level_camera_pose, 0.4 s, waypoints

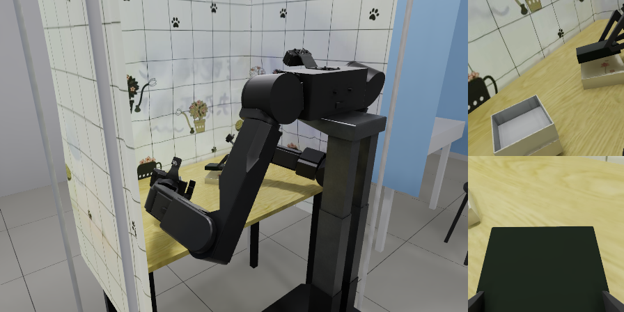R -54 525 1319, -87 48 10, 21 19 96, 69. L -199 468 1055, 10 9 99, 95 29 -12, 99. Camera 598, 0 34 94, 100 0 0
R486631580413548510521519596069 L450617514510509599595529488099

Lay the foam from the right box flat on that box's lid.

R487622579410540486514559579064 L455614528525498597575564482099
